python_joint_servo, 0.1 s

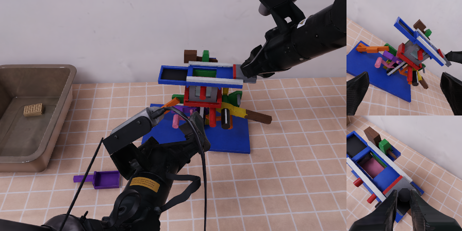R joints 16 101 -84 22 40 -36, 453 -123 207, 52 39 -76, 61 -79 1, 16. L joints -58 101 -39 -53 -57 -19, 335 26 159, 94 -27 -22, -6 -74 67, 100. Camera 14 18 543, 68 2 -73, -1 -100 -3
right.servo_j([0.273, 1.759, -1.466, 0.386, 0.695, -0.620])
right.gripper.move(0.016)
left.servo_j([-1.018, 1.762, -0.672, -0.927, -0.987, -0.336])
left.gripper.move(0.100)

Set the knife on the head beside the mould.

right.servo_j([0.294, 1.765, -1.479, 0.364, 0.689, -0.589])
right.gripper.move(0.000)
